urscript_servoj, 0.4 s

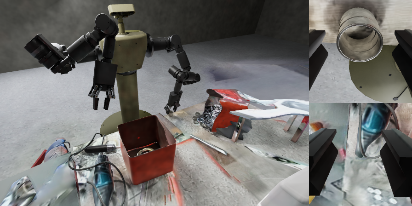R joints 9 84 32 -77 61 136 -136, 450 -280 387, 27 -36 -89, -11 91 -40, 37. L joints -117 -76 154 -117 -48 116 -84, 260 247 43, -22 -1 -97, 5 -100 0, 54. Camera 1097 -350 821, -73 39 -56, 47 88 0
servoj([0.1507, 1.4602, 0.5503, -1.3427, 1.0592, 2.3667, -2.3782]) # right
rq_move(134) # right
servoj([-2.0456, -1.3290, 2.6842, -2.0406, -0.8305, 2.0241, -1.4691]) # left
rq_move(77) # left

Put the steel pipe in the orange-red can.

rq_move(129) # right
servoj([-2.0493, -1.3705, 2.6219, -2.0822, -0.8542, 2.1237, -1.4872]) # left
rq_move(72) # left
